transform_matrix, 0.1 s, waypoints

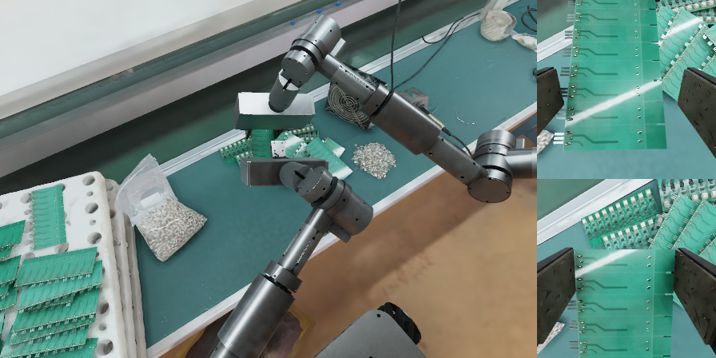R 630 -71 166, 37 -1 -93, -47 -86 -17, 59. L 545 -29 170, 61 -18 -77, -48 -86 -17, 74. Camera 217 215 810, 40 -30 -86, -59 -80 0
right matrix: 0.802 -0.471 0.366 0.630 -0.502 -0.865 -0.013 -0.071 0.323 -0.173 -0.931 0.166; gripper: 0.059
left matrix: 0.632 -0.481 0.608 0.545 -0.476 -0.860 -0.185 -0.029 0.611 -0.173 -0.772 0.170; gripper: 0.074

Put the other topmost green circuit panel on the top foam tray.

right matrix: 0.802 -0.473 0.364 0.630 -0.503 -0.864 -0.014 -0.073 0.321 -0.172 -0.931 0.164; gripper: 0.054
left matrix: 0.632 -0.479 0.609 0.546 -0.477 -0.860 -0.182 -0.029 0.611 -0.176 -0.772 0.170; gripper: 0.063
